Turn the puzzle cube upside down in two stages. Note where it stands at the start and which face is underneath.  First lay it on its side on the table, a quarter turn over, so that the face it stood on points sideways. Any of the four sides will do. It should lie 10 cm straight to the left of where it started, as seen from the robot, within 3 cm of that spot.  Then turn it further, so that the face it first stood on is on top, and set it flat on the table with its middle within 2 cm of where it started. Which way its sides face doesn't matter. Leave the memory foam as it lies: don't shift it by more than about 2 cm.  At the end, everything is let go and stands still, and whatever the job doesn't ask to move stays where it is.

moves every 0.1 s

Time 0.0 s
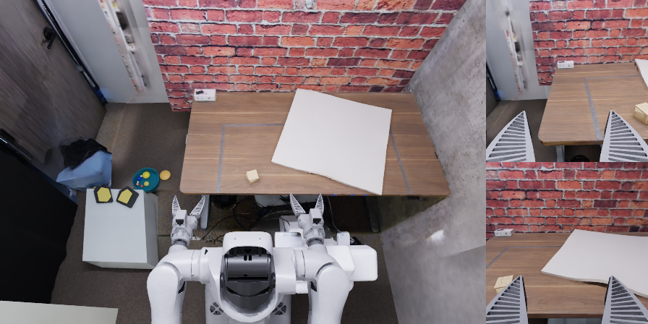C561 R567798370498534594600499503119e537746211 L432794369505535593600501494118e432742207

L506505506500503500500
L513510511500505500500
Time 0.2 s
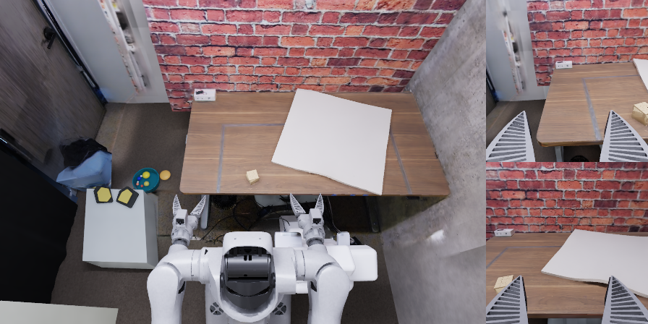C561 R567798370498534594600499503119e537746211 L433796370508535593600501492118e431744208

L527520523501511499500
L538528533501517498500
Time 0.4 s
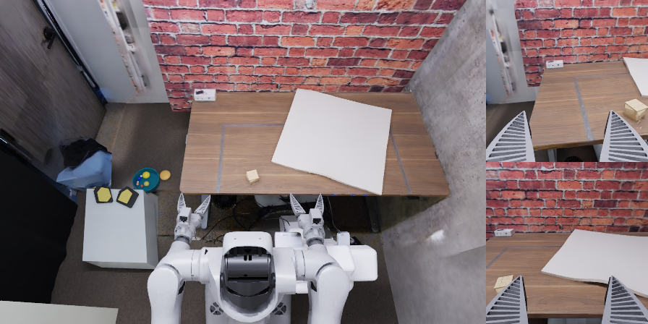C561 R567798370498534594600499503119e537746211 L440801375517535592598500482118e427752213

L542531539502520498500
L544530541503521499500
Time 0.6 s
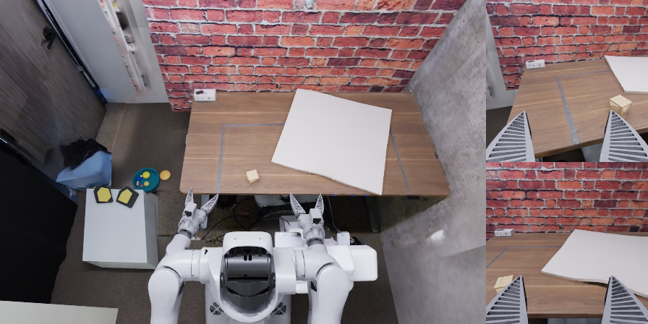C561 R567798370498534594600499503119e537746211 L449808383531534589595498468118e421761222

L543530541503522499500
L544528541503523498500
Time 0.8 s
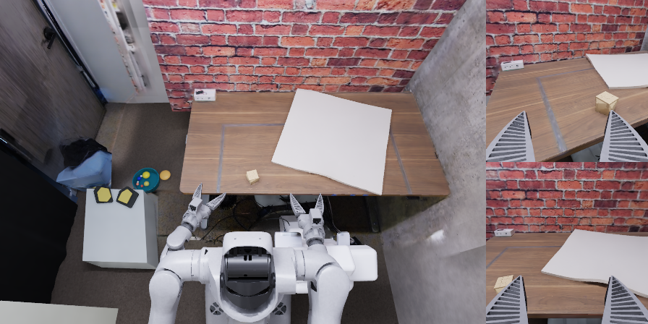C561 R567798370498534594600499503119e537746211 L458816391545532583588497453118e414770234

L541527539503523498500
L539525537503524499500
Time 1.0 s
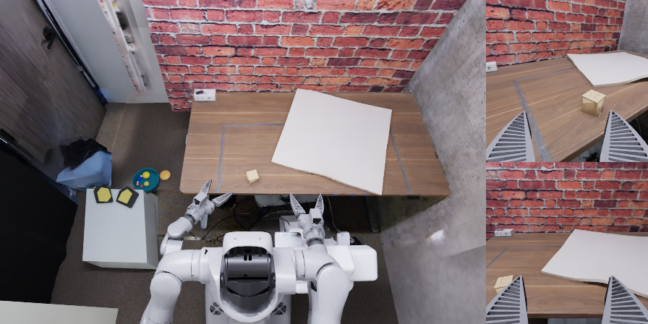C561 R567798370498534594600499503119e537746211 L468822398560531574579496438118e409776248

L535523534504524499500
L530520533504523498500
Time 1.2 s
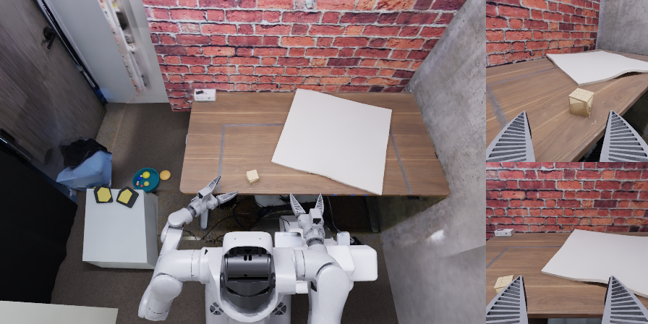C561 R567798370498534594600499503119e537746211 L476828403573528563566496425118e405779263

L526518530504523498500
L524515528504523499500
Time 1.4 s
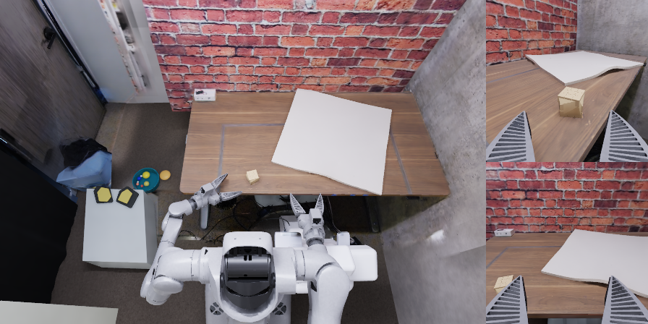C561 R567798370498534594600499503119e537746211 L483834407583526549552496415118e404781279

L518511525504520499500
L513507523504517499500
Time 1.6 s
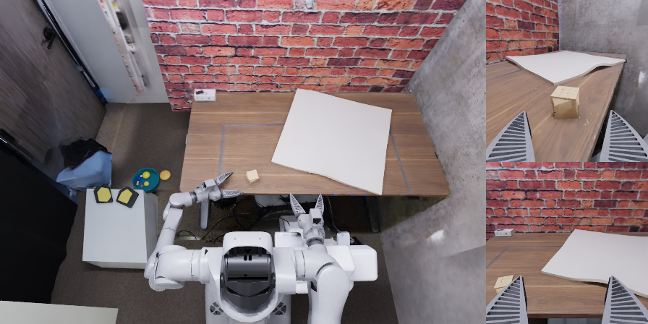C561 R567798370498534594600499503119e537746211 L487837410590525537539497408118e405781294

L511504518503509499500
L510502515502502500500
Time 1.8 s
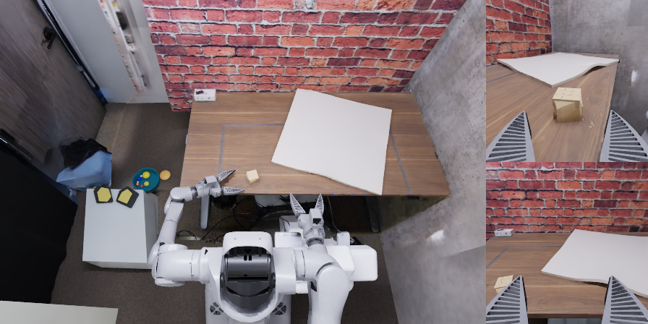C561 R567798370498534594600499503119e537746211 L489838414591524533534498406118e407780303

L508503505e501497512
L503500502e498496507
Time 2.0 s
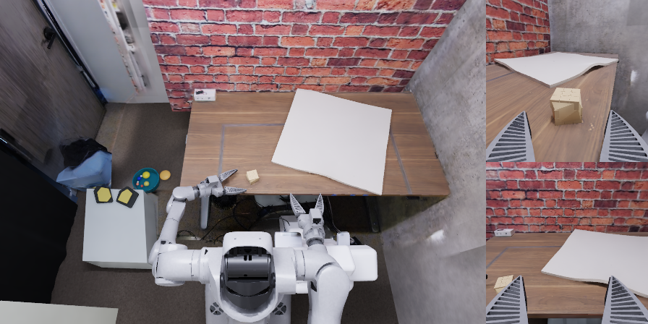C561 R567798370498534594600499503119e537746211 L491839414591524533534498406118e407780305

L497499502
hold
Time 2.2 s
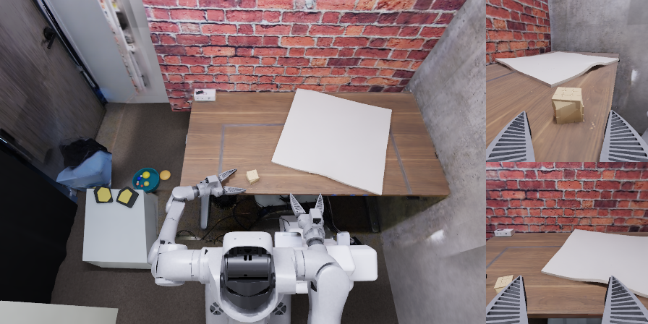C561 R567798370498534594600499503119e537746211 L491839415591524533534498406118e407779305

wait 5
L507502503
L513504505
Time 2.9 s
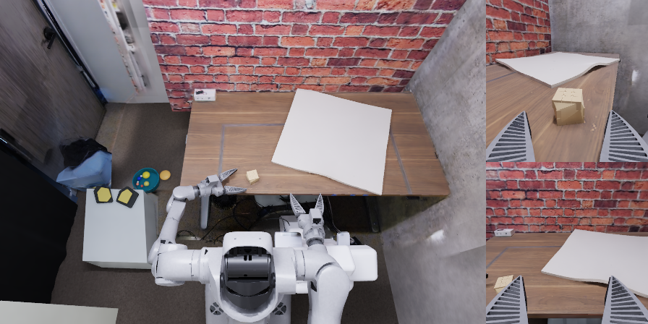C561 R567798370498534594600499503119e537746211 L492839415591524533534498406118e408779306

L524506509
L531508512
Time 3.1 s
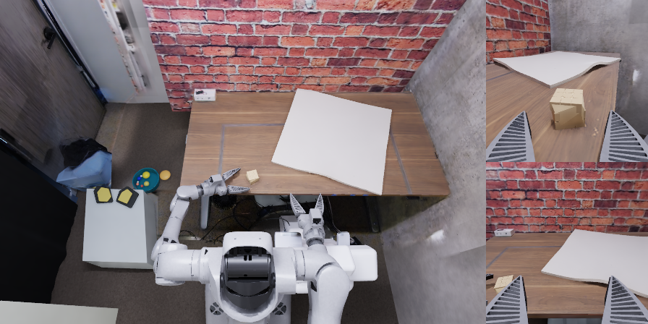C561 R567798370498534594600499503119e537746211 L498841417591524533534498406118e410780309

L531506512500501499494
L527505511500501499494e516498522
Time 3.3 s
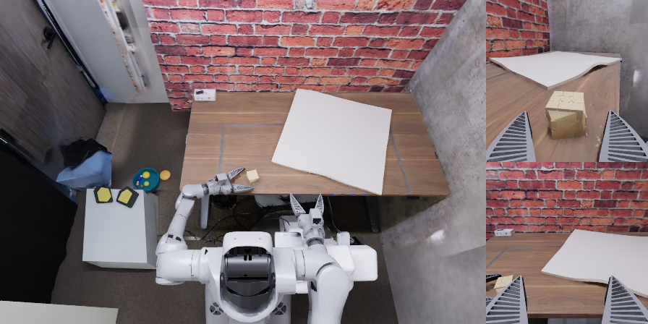C561 R567798370498534594600499503119e537746211 L504843419592524532534498406114e414780312

L519503509501500500488
L510500507501500500488
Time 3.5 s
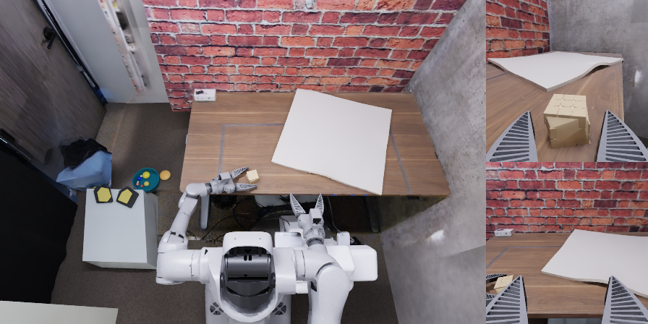C561 R567798370498534594600499503119e537746211 L506843421592524533534498406105e416780315

L506501502500501500488
L504501501500501500488
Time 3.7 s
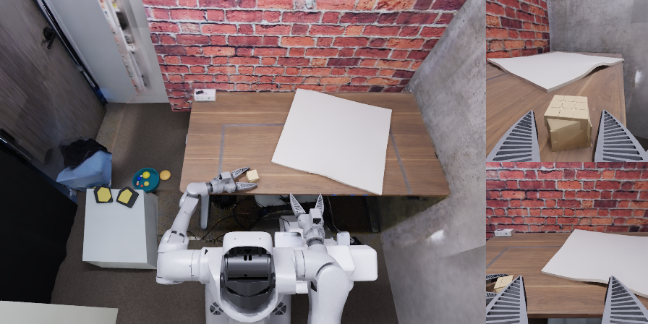C561 R567798370498534594600499503119e537746211 L507843422592523532534498406095e416780316

L503500499500500500488
L502500498500500501488
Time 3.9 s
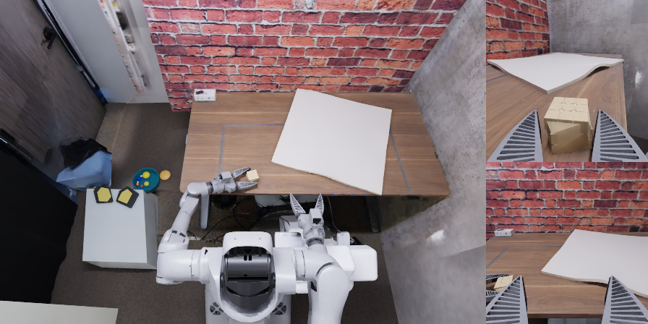C561 R567798370498534594600499503119e537746211 L508842422592523532534499406085e416780316

L501502498500500501488
L499503499499500501488
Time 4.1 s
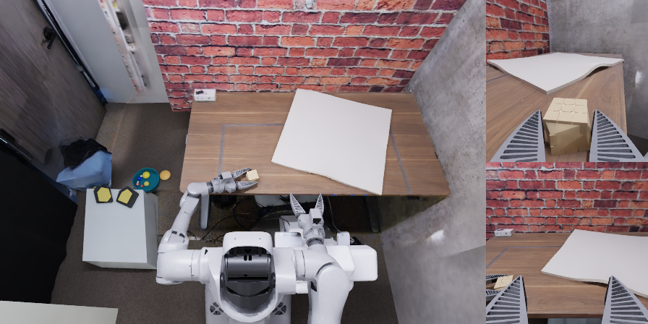C561 R567798370498534594600499503119e537746211 L508842422592523533534499406077e416780316

L500503499499500500488
L500503499499500500488
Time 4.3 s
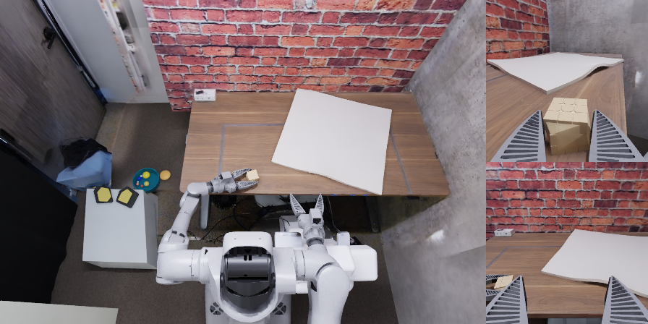C561 R567798370498534594600499503119e537746211 L508842422592523532534498406075e416780316

L500503499500500500494
L499503499500500501494
